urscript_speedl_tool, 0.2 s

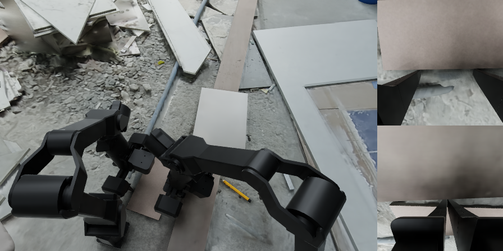R -39 704 296, -16 98 11, -34 5 -94, 2. L -151 708 335, 22 97 -8, -34 0 -94, 86. Camera 716, 0 81 59, 100 0 0

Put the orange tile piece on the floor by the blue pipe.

speedl(in_tool([0.028, 0.000, 0.005, 0.01, 0.08, 0.00]), a=5) # right
rq_move(249) # right
speedl(in_tool([-0.019, 0.000, -0.008, 0.02, -0.08, -0.02]), a=5) # left
rq_move(0) # left
